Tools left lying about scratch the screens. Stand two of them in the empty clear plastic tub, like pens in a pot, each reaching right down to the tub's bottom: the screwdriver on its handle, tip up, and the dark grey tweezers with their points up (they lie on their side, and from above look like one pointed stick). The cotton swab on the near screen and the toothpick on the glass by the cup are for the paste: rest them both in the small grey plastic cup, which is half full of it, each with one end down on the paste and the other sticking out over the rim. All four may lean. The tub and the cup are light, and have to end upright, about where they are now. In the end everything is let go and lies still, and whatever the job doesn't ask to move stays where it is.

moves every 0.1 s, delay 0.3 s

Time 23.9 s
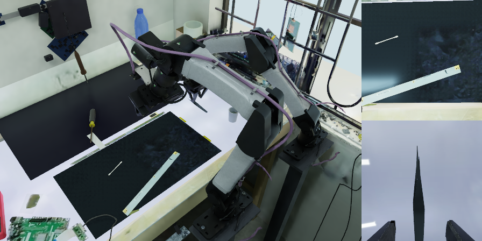C542 R520709520499600498578502563037 L482644432469589534576501565090

R497510502
R498511501
R499512501502501499500
R499512501
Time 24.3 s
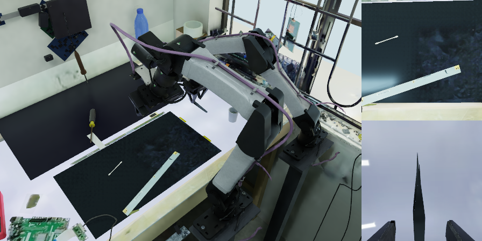C542 R520711521499600499578502563037 L482644432469589534576501565090

R499512501
R499511501
R499511501
R499511501
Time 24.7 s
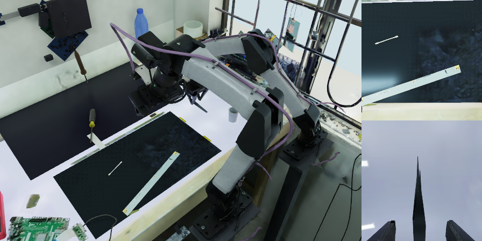C542 R519713521499600500577501563037 L482644432469589534576501565090

R499511501
R500511500
R501511500
R500500500500500500500
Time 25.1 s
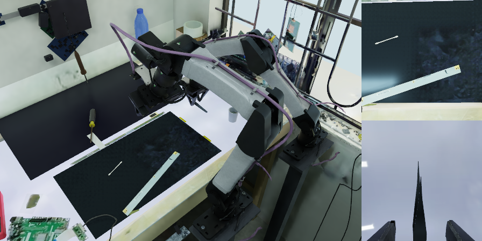C542 R519715521499600500577501563037 L482644432469589534576501565090

hold
R500499500
hold
R500497500
R500497500
R500497500
R500497500500500500462
R500497500500500500462
R500497500500500500485
R499497501500500500491
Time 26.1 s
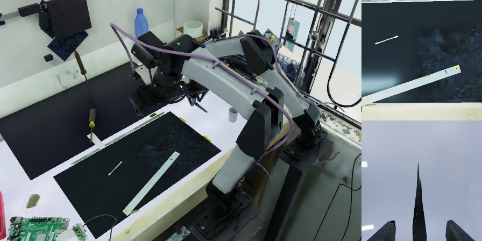C542 R519715521499600500577501563026 L482644432469589534576501565090

R499497501500500501491
R498497501501500501491
R499484503503502501491
R499472505505504500491
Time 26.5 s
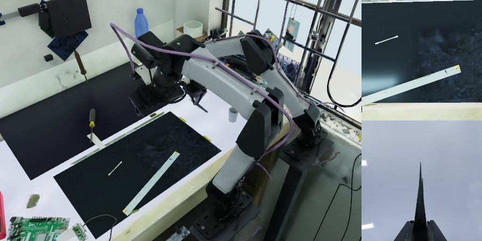C542 R520715521500600500577501563009 L482644432469589534576501565090

R501462510510509500491
R502455515514513501491
R505455517518516501491
R506453519520518502491
R507455520522519503491
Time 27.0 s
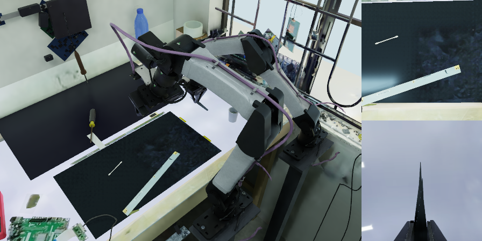C542 R520712522502600503579497561009 L482644432469589534576501565090

R509459520522520503491
R512462520523521504491
R512463521524521505491
R514461521524521506491
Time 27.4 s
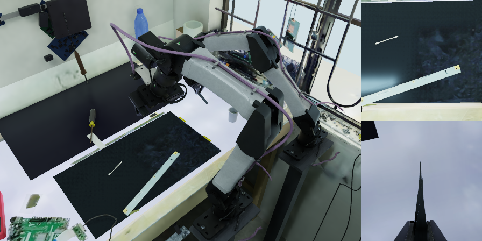C542 R522703526504598518587488547009 L482644432469589534576501565090

R514457522525520507491
R518454522526520507491
R521453521526521506491
R523453520526521506491
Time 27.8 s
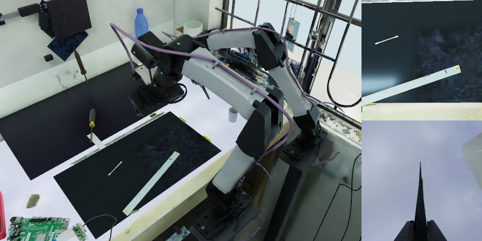C542 R527696530509594534594480529009 L482644432469589534576501565090

R524453519526521505491
R524455518526520505491
R524455517526520505491
R521463514523517504491
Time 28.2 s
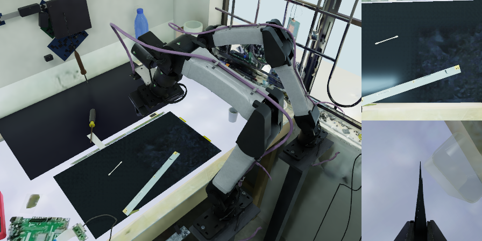C542 R533687534515585550597479508009 L482644432469589534576501565090

R518470511520515504491
R516476509518513504491
R514479508517511504491
R510479506514508504491
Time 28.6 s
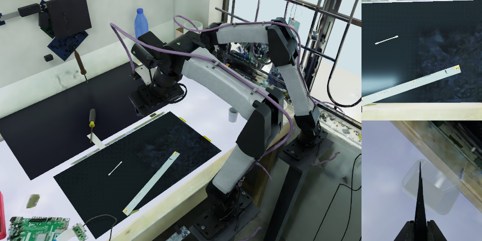C542 R538680538522575562597481488009 L482644432469589534576501565090

R506478506512506505491
R503478505510504505491
R502479504508503504491
R502480504508502504491
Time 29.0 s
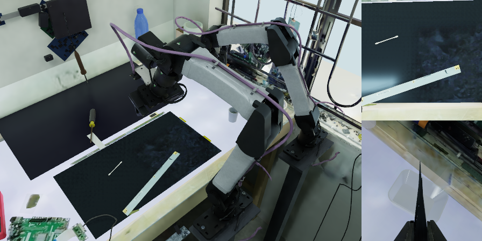C542 R542679540528570566596481479009 L482644432469589534576501565090

R502481503507502504491
R502481503507502504491
R502481503507502504491
R502481503507502504491
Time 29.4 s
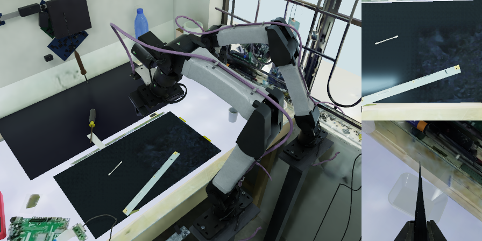C542 R542679540529569567596482477009 L482644432469589534576501565090

R502481503507502504491
R501483503506501503491
R501490502504501502492
R500497502
hold
R500502501
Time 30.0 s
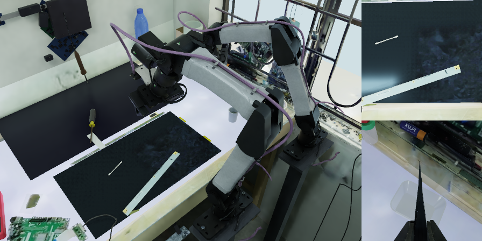C542 R542674541527566570596487475009 L482644432469589534576501565090

R500502501
R500502500
R500502500
R500502501
R500502501
R500502500
R500502500
R500502501
R500502500
R500502500
R502503508504504499491
R505504515507507500491
R508506524511512500491
R509510531513515500491
R510513533514515499491
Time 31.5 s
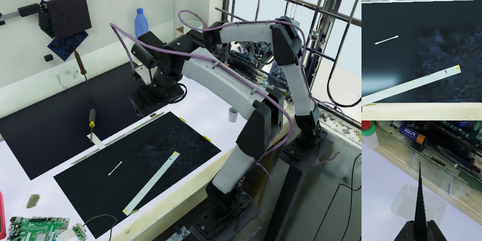C542 R543673541528565571596488473009 L482644432469589534576501565090

R511514531513514499491
R510511526512512499491
R507509524512511500491
R506513523511510500491
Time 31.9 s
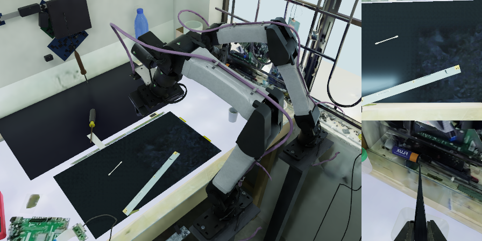C542 R545674548536556574592493461009 L482644432469589534576501565090

R506518522511510499491
R504528518508508498491
R501535515507507498491
R498539510504505499491
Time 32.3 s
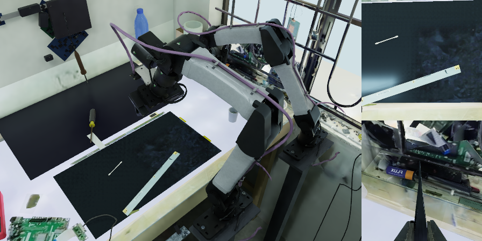C542 R548675554543548576587500451009 L482644432469589534576501565090

R497539507502503499491
R498533505
R499531503
R500530503499501497491
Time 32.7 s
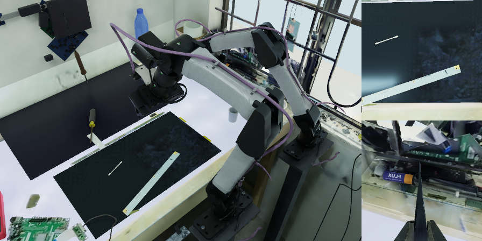C542 R548682557548543577584503446009 L482644432469589534576501565090

R500531502499501496491
R501530502498501495491
R502526502498501495491
R503525501498501496491
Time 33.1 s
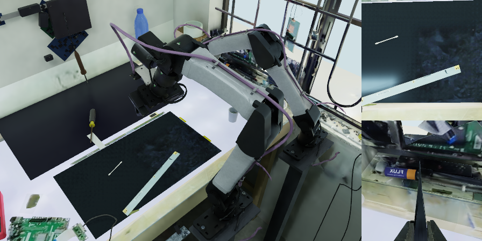C542 R547686558547543577583506445009 L482644432469589534576501565090

R502524501498501496491
R502525501498501496491
R502526501498501495491
R502523501498500495491
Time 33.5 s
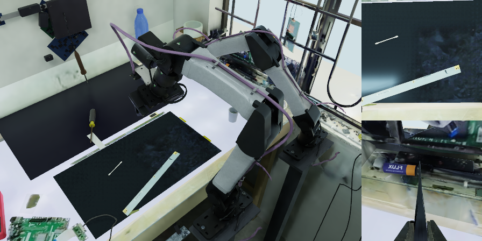C542 R546689558548543577583506445009 L482644432469589534576501565090

R502520501498500496491
R502517500498500496491
R503517500498500495491
R503517500498500495491
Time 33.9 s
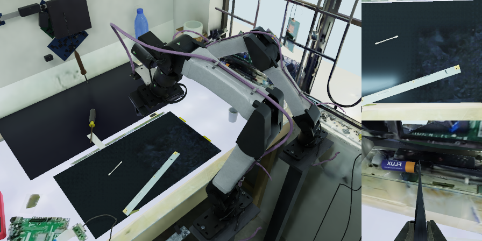C542 R546692559548542577583506444009 L482644432469589534576501565090

R503517500497500495491
R503517500497500495491
R503517499497500495491
R503517499497500495491
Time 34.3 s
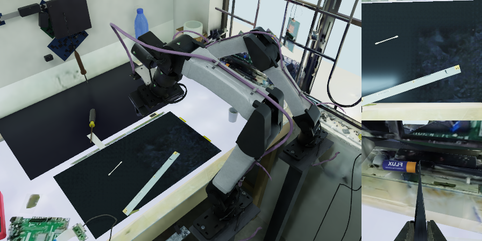C542 R546692559548542577583507444009 L482644432469589534576501565090

R503517500497500495491
R503517500497500495491
R503517499497500495492
R503517500497500495491
R503517499497500495492
R503517499497500495492
R503517500497500495491
R503517500497500495491
R503517500497500495491
R503517499497500495491
R503517499497500495491
R503515500497500495491
R503512500498500496491
R503512500498500496491
R503512500498500496491
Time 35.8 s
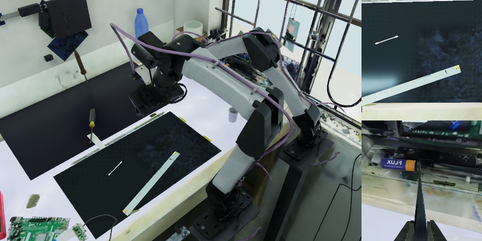C542 R546693559548542577583506444009 L482644432469589534576501565090

R503512500498500496491
R503515500498500496491
R504517500497500495491
R504519499497500495492
R504517500498500496491
R504516500498500496491
R503516501498500496491
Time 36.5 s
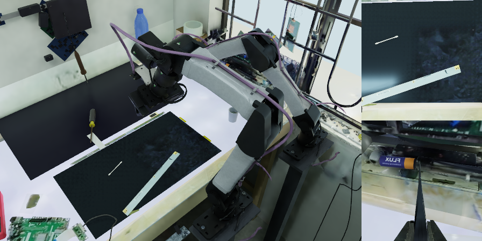C542 R546695559549542576583505444009 L482644432469589534576501565090

R503514501498500496492
R504515501498500496491
R504516500498500497492
R504517500498500497491
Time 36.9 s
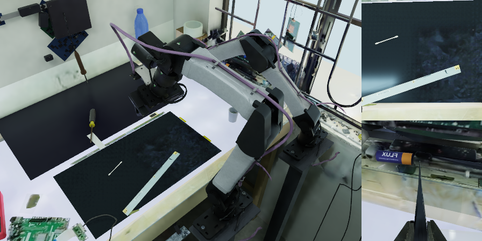C542 R547698558550542576583503444009 L482644432469589534576501565090

R504519499497500497491
R503521499496500497492
R500500500500500500491
hold
